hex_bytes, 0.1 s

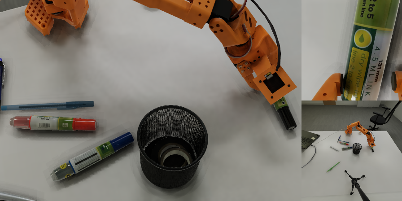R 187 560 329, 61 77 -20, -77 51 -40, 28. Camera 581, 0 89 46, 100 0 0

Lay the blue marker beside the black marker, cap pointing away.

8187F87F5800800800CB4
